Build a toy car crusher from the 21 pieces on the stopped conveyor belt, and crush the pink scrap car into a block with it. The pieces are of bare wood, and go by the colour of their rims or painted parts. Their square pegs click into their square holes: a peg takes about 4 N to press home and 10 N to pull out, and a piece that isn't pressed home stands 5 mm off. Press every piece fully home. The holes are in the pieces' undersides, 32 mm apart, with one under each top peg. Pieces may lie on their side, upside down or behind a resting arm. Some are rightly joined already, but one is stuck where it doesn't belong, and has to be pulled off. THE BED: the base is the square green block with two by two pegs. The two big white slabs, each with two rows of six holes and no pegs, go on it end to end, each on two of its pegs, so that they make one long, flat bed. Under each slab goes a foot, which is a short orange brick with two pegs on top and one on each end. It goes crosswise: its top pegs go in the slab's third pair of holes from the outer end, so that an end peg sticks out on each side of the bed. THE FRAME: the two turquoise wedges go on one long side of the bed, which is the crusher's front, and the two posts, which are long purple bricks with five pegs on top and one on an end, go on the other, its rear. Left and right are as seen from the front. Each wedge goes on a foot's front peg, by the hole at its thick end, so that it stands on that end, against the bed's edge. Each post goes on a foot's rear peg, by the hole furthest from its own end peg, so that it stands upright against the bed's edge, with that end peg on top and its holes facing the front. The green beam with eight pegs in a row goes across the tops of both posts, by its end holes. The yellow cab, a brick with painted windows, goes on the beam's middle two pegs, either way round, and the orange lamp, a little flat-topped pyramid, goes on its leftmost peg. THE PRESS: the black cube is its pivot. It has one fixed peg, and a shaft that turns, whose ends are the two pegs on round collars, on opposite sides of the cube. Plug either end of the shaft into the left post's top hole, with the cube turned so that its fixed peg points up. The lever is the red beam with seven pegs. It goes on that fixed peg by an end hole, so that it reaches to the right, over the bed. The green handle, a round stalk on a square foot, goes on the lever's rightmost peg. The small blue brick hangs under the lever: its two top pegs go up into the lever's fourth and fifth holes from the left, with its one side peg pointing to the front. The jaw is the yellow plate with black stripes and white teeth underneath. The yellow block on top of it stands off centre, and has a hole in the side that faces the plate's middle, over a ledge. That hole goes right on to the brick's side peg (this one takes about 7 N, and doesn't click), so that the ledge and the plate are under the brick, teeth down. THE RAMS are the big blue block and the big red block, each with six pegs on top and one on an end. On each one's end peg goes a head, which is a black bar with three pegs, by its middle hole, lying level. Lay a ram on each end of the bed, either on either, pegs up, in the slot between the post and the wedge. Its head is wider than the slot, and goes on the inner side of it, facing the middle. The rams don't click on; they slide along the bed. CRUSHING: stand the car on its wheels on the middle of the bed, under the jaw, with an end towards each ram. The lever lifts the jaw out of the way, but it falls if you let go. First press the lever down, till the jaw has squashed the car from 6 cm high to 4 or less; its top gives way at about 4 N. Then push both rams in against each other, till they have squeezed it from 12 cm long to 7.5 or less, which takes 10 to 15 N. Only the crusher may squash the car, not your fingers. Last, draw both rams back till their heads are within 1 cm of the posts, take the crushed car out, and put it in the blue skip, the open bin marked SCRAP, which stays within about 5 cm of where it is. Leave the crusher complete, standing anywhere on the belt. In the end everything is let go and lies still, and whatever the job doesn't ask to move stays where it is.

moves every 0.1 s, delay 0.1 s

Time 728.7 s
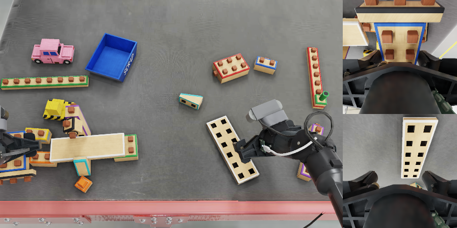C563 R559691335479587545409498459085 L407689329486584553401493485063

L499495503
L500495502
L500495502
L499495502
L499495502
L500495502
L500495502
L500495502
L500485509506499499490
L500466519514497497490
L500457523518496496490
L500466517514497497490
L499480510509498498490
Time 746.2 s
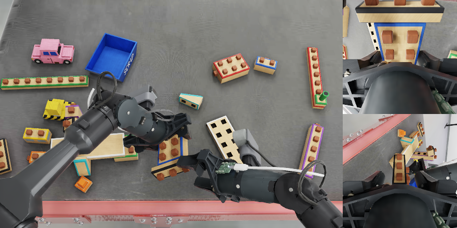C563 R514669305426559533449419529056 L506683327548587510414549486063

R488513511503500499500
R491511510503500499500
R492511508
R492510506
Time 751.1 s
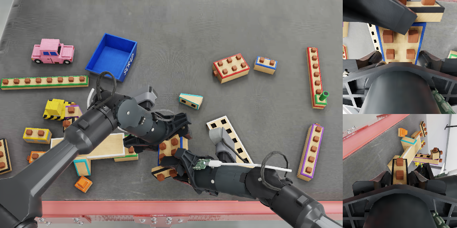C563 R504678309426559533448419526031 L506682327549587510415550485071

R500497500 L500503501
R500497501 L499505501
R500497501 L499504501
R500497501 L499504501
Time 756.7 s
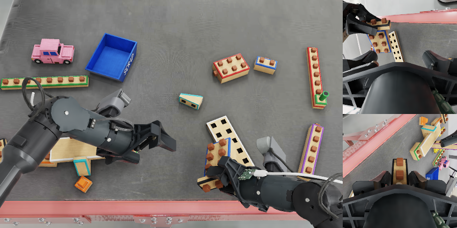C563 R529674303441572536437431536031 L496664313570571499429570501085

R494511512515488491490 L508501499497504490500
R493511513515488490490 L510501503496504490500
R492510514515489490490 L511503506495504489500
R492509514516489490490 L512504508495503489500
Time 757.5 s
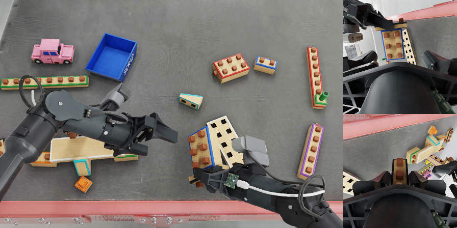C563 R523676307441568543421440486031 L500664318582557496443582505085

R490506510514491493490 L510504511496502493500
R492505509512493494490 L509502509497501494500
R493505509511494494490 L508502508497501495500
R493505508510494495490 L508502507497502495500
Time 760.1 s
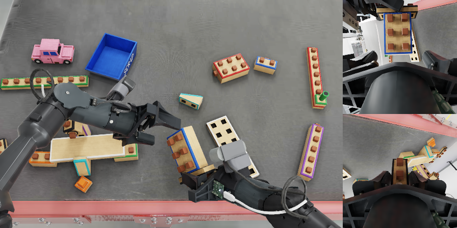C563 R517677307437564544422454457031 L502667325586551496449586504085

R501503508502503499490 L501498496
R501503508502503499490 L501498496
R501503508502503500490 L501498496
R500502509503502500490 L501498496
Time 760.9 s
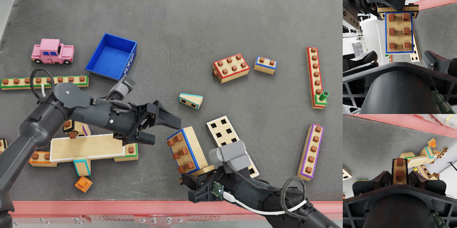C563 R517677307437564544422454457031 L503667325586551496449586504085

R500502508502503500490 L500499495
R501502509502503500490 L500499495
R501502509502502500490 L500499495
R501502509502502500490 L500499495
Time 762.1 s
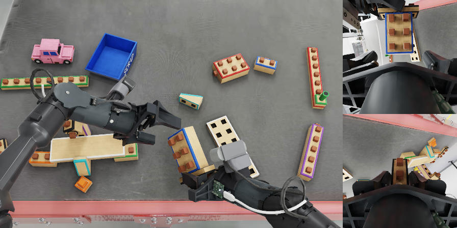C563 R518677307438565544422454458031 L503667325586551497449586504085

R500502508503502500490 L500499495
R500502508502503500490 L500500495
R501502508502503500490 L500500495
R501502509502503500490 L500500495
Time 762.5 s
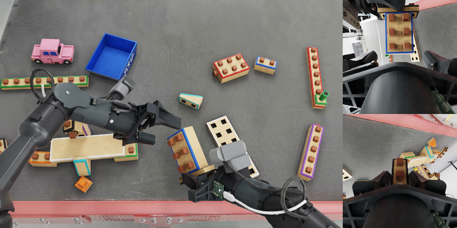C563 R517677307438565544422454458031 L503667325586551497449586504085

R501502509502502500490 L500499495
R501502508503502500490 L500499495
R500502508502502500490 L500500495
R501502508502503500490 L500500495
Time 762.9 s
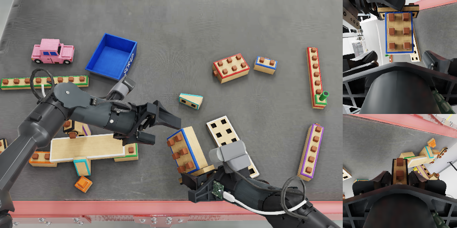C563 R517677307437564544422454457031 L503667325586551496449586504085

R501502508502503500490 L500499495
R501502508502503500490 L500500495
R501502509502503500490 L500500495
R501502509502503500490 L500500495
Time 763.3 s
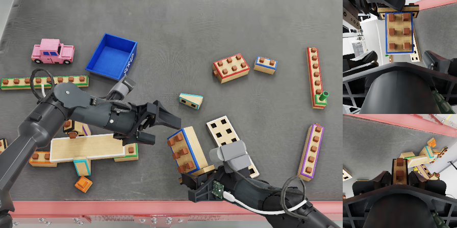C563 R517677307438564544422454457031 L503667325586551496449586504085

R501502509502503500490 L500499495
R501502508502503500490 L500499495
R501502508502503500490 L500500495
R501502509502503500490 L500500495
R501502509503502500490 L500499495
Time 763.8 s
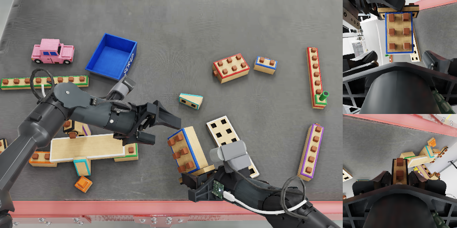C563 R517677307438565544422453458031 L503667325586551496449586504085

R501502508503502499490 L500499495
R501502508503502499490 L500500495
R501502508502503500490 L500500495
R501502508502502500490 L500500495
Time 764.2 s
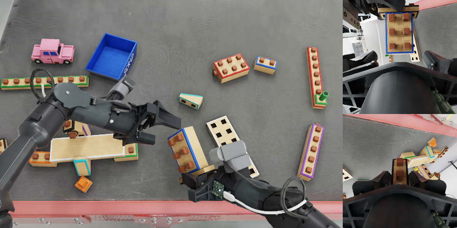C563 R518677307438565544422454458031 L503667325586551496449586504085

R500502508502502500490 L500500495
R500502508502502500490 L500499495
R500502508502503500490 L500500495
R501502508502503500490 L500500495
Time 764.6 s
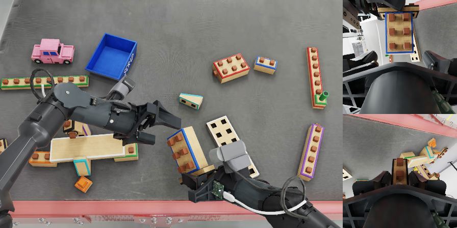C563 R517677307438565544422454457031 L503667325586551496449586504085

R501502509502503500490 L500500495
R501502508502502500490 L500500495
R501502508503502500490 L500499495
R500502508502502500490 L500499495
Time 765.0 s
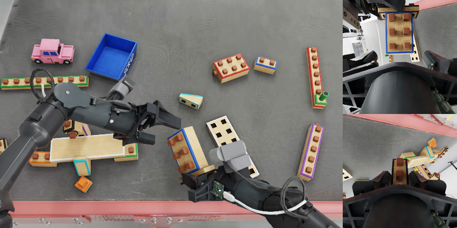C563 R517677307438565544422454457031 L503667325586551496449586504085

R500502508502503500490 L500500495
R501502508502503500490 L500500495
R501502508502503500490 L500499495
R501502508502502500490 L500500495
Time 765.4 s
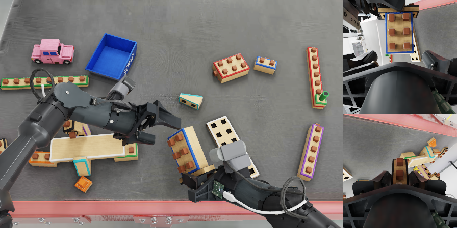C563 R517677307438565544422454458031 L503667325586551496449586504085

R501502509502502500490 L500500495
R501502508502502500490 L500499495
R500502508502503500490 L500499495
R501503508502503500490 L500500495
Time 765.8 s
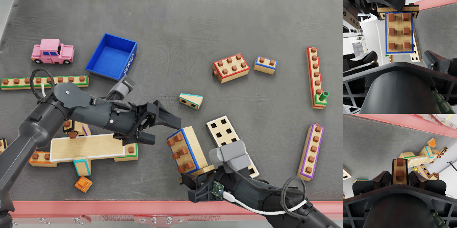C563 R517677307437564544422454457031 L503667325586551496449586504085

R501503508501503500490 L500499495
R501502508502502500490 L500499495
R501502508502503500490 L500499495
R500503508502502500490 L500500495
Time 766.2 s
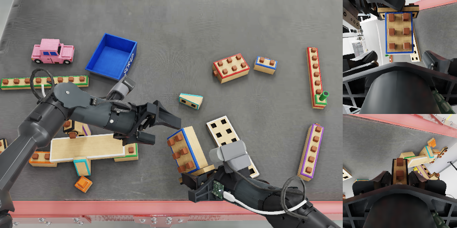C563 R517677307437564544422454457031 L503667325586551496449586504085

R501503508502503500490 L500500495
R501503508502502499490 L500500495
R501503508502503500490 L500500495
R501503508502503500490 L500500495
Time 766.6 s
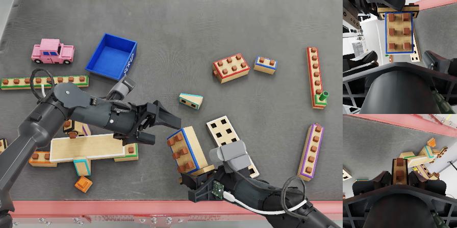C563 R517677307437564544422454457031 L503667325586551496449586504085

R501503509502503500490 L502501494
R502503509502503500490 L505502492498501500500
R502503509502503499490 L511506487497500500500
R501503508502503499490 L515509485496499500500
R501503508502503500490 L513507490497498500500
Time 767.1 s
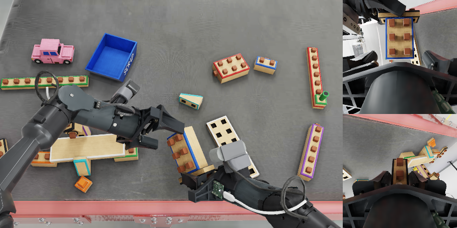C563 R517677307437564544422454458031 L505668322586551492450586503085

R501502508502502500490 L512505500500495500500
R500502508503502500490 L512505508502494500500
R500502508502502500490 L512506512503493500500
R501502508502503500490 L508506516504492500500
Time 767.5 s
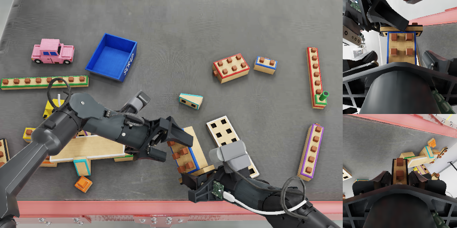C563 R517677307438564544422454457031 L510669315586549486451587502085

R501502509502503500490 L508508520504490501500
R501502508502503500490 L508510522505490502500
R501502509502503500490 L509511523505490502500
R501502509502503500490 L508510525505489502500
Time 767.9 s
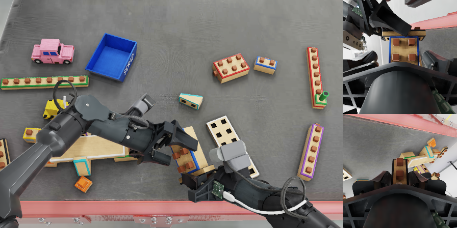C563 R517677307438564544422454458031 L512670313586548483452587502085

R501502509502503500490 L508509526506488502500
R501502509503502500490 L508508526506488501500
R501502509503502500490 L506507526506488501500
R501502508502502499490 L504507527506488501500
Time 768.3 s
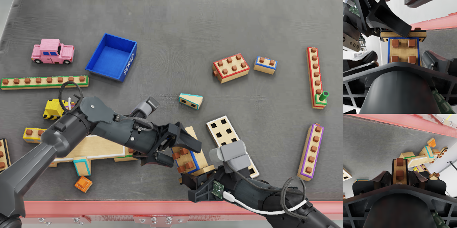C563 R517677307437564544423454456031 L514671313586548483452588501085

R501503508502503500490 L503507526506489502500
R502503508502503500490 L502507526506489502500
R502503509502503500490 L502507526506489502500
R501503509502503500490 L502506526506489502500
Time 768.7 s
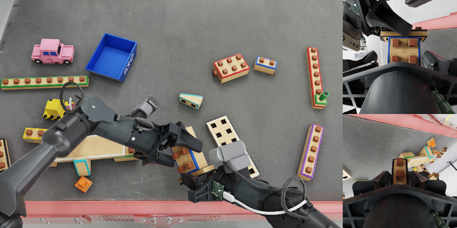C563 R517677307437564544423454457031 L514671313586548483452588501085

R501503508502503500490 L502506526506489502500
R501503508502503500490 L502506526506489502500
R502503508501503500490 L502506526506489502500
R502503509502504500490 L502506526506489502500
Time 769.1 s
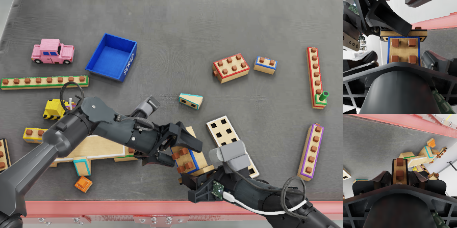C563 R517677307437564544423454456031 L514671314586548484452588501085

R501503508502503500490 L502505524506489502500
R501503508502503500490 L501504520505491502500
R502503509502503499490 L500503515504493501500
R502503509502503499490 L500502513503494501500
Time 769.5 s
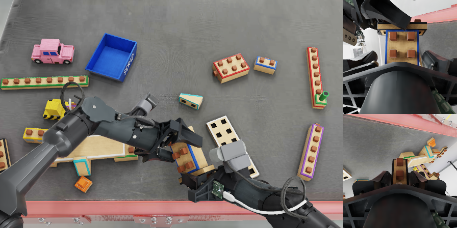C563 R517677307437564544422453457031 L514672317586549489451587501085

R501503509502503500490 L500502512503494501500
R501502508502502500490 L500502512503494501500
R501502508502502500490 L500502512503494501500
R501503508502503500490 L500502512503495501500
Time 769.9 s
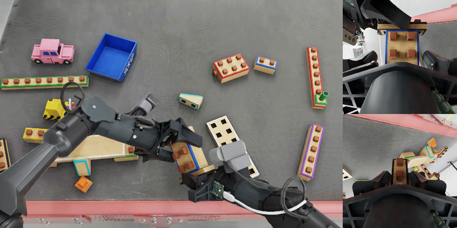C563 R517677307437564544422454457031 L514672317586549489451587501085

R501503508502503500490 L500502512503495501500
R501503508502503500490 L500502510503495501500
R501503508502503500490 L500501510503496501500
R502503509502503499490 L500501509503496501500
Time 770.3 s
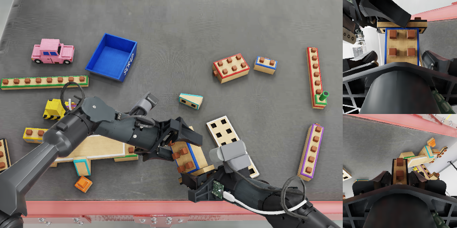C563 R517677307437564544422453457031 L514672318587549490451587501085

R502503509502503499490 L500501508502496501500
R501503508502503500490 L500501508502496501500
R501502508502502500490 L500501508502496501500
R501502508502502500490 L499501509502496501500
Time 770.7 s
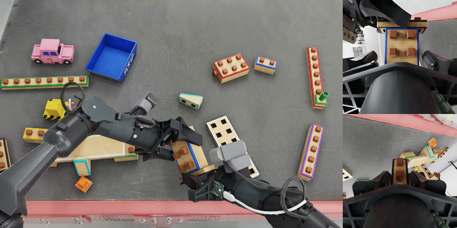C563 R517677307438565544422454458031 L514672318587549491451587501085

R501502508502502500490 L499501509502496501500
R501503508502503500490 L499501507502497501500
R501503508502503500490 L499501506502498500500
R501503508501503500490 L499501506502498500500
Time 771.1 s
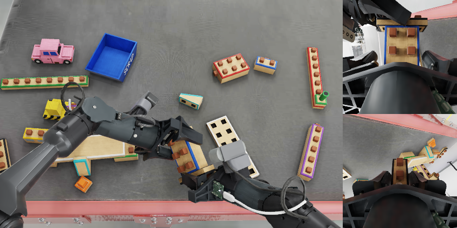C563 R517677307437564544422454457031 L514672318586549492450587500085

R501503508502503500490 L499501506502498501500
R501503508502503500490 L499501506502498501500
R501503508502503500490 L499501506502498500500
R502503509502503499490 L499501506502498500500
R502503509502503499490 L499501506502498501500
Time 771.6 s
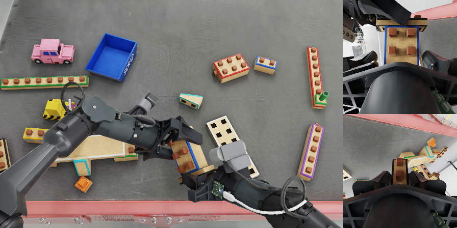C563 R517677307437564544422453458031 L514672318586550492450587501085

R501502509502503500490 L499501506502498501500
R501502508502502500490 L499501506502497500500
R501502508502502500490 L499501506502498500500
R500502508502502500490 L499501506502498501500
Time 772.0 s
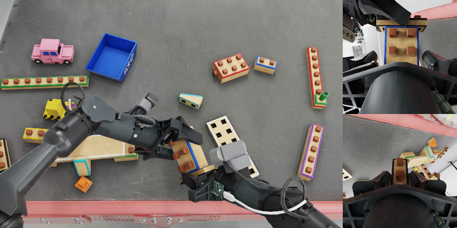C563 R517677307438564544422454457031 L514672318586550492450587501085

R501503508502503500490 L499500505
R501503508502503500490 L499500505
R501503508501503500490 L499500509502496500500
R501503508502503500490 L499501512503495501500
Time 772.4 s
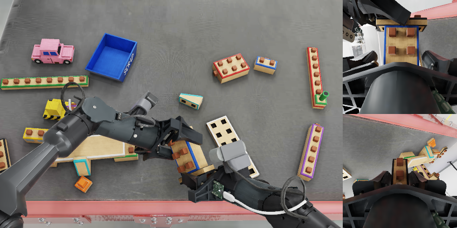C563 R517677307437564544422454457031 L514672319586550492450587501085

R501503508502503500490 L499501514504494501500
R501503508502503500490 L499501513503494501500
R502503509502503500490 L499501511502496501500
R502503509502503500490 L499500508502497500500
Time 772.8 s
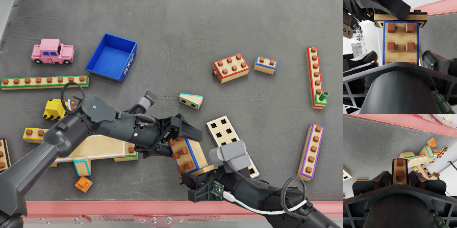C563 R517677307437564544422454457031 L514673321586550495450586500085

R501503508502503499490 L499500507502497500500
R501503508502503500490 L499500507502497500500
R502503509502503500490 L499500507502497500500
R501502508503502500490 L499500507502498500500
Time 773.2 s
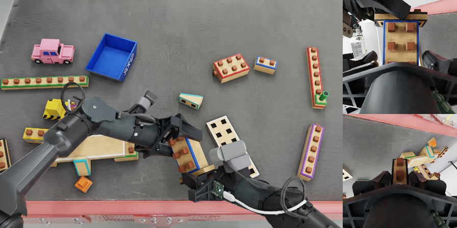C563 R517677307438565544422454457031 L514673321586550496450586500085

R501502508502502500490 L499500507502498500500
R501503508502503500490 L499500506502498500500
R501503508502503500490 L499500507502498500500
R501503508501503500490 L499500507502498500500
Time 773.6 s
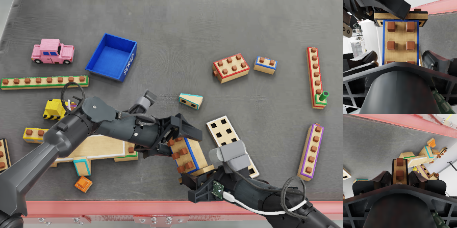C563 R517677307437564544423454457031 L514673321586550496450586500085

R502503509502503500490 L499500507502498500500
R502503508502503500490 L499500507502498500500
R501503508502503500490 L499500507502498500500
R501503508502503500490 L499500506502498500460
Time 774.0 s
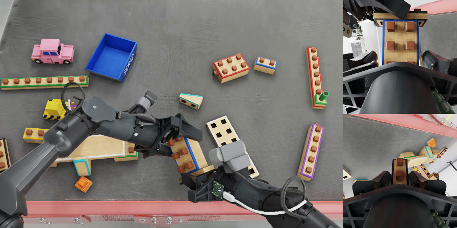C563 R517677307437564544423454457031 L514673321586550496450586500085

R501503508502503500490 L499499505502498500460
R502503508502503500490 L500499504501498500460
R502503509502503500490 L500499503501499500460
R502503509502503500490 L500499503501499500460
